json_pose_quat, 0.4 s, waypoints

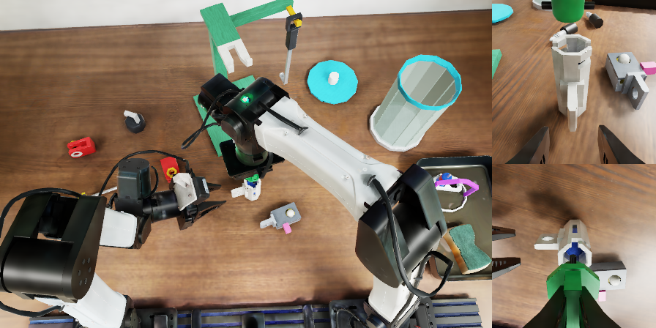R 277 -9 150, 1 0 -100, 27 -96 0, 10. L 253 64 64, 24 -91 -35, -97 -26 1, 34. Camera -1 5 890, 36 0 -93, -4 -100 -1
{"right": {"position": [0.277, -0.009, 0.150], "rotation": [0.002, -0.991, -0.136, -0.007], "gripper": 0.010}, "left": {"position": [0.253, 0.064, 0.064], "rotation": [0.350, 0.653, -0.496, 0.452], "gripper": 0.034}}

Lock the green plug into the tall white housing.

{"right": {"position": [0.276, -0.009, 0.148], "rotation": [0.001, -0.991, -0.135, -0.006], "gripper": 0.000}, "left": {"position": [0.246, 0.047, 0.040], "rotation": [0.366, 0.668, -0.489, 0.425]}}
